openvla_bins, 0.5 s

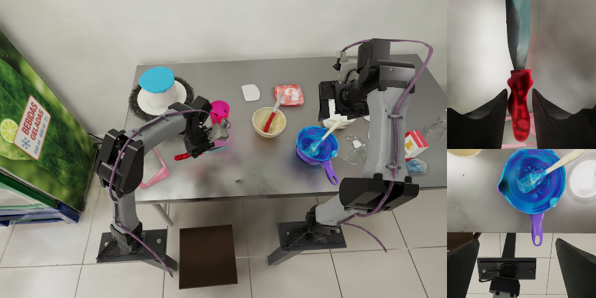R 338 -101 736, -3 5 100, 100 -6 3, 87. L -108 13 941, 21 43 88, 29 83 -48, 28. Camera 890, 0 -52 -86

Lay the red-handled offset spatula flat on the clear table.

128 128 128 128 128 128 255 145 138 127 131 90 69 0
